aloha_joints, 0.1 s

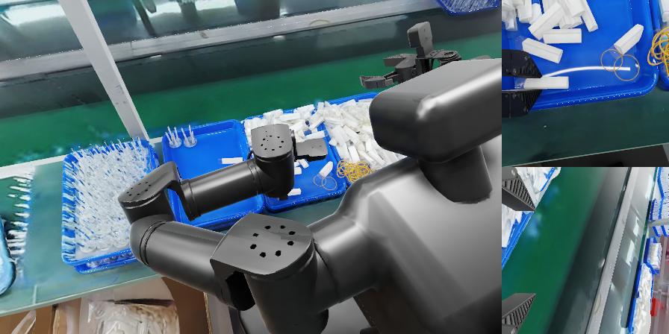R joints 5 -15 -21 -138 12 74 49, 477 -354 150, 77 20 -61, 26 -97 1, 108. L joints -61 36 -92 -132 -19 76 -77, 282 47 31, -3 -8 -100, -94 35 0, 16. Camera -53 309 885, 45 -22 -86, -44 -90 0
[-1.068, 0.636, -1.613, -2.299, -0.335, 1.324, -1.345, 0.14, 0.089, -0.264, -0.373, -2.413, 0.204, 1.292, 0.853, 1.00]

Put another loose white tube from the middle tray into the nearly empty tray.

[-1.173, 0.654, -1.578, -2.356, -0.310, 1.356, -1.443, 0.00, 0.089, -0.264, -0.373, -2.413, 0.204, 1.292, 0.853, 1.00]
